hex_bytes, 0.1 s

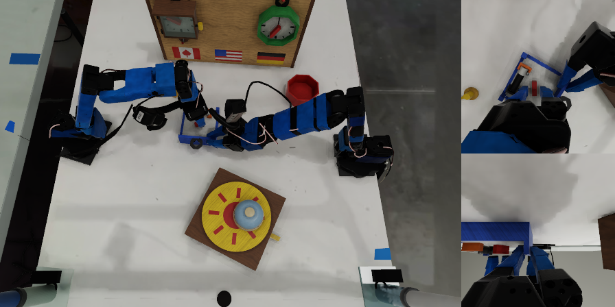R -44 586 255, -83 55 7, -8 0 -100, 6. L -70 572 307, 9 100 1, 43 -3 -90, 18. Camera 623, 0 93 37, 100 0 0

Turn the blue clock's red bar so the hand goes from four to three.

800800800800800800FFF7F480184B800800800D65
